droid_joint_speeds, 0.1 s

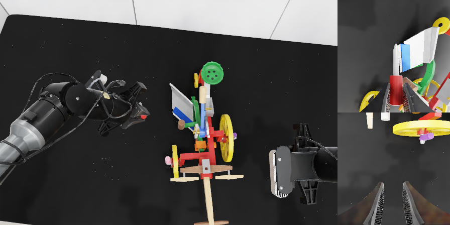R joints 5 74 -61 16 66 -99, 262 -222 165, 22 30 -93, 95 14 27, 19. L joints -23 97 -73 -31 47 -45, 358 80 122, 25 -51 -82, 59 -59 55, 12. Camera 103 -8 800, 36 3 -93, 9 -100 0

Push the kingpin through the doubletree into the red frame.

[0.00, 0.00, 0.00, 0.00, 0.00, 0.00, 0.82, -0.05, -0.05, 0.06, -0.38, 0.13, -0.39, 1.00]
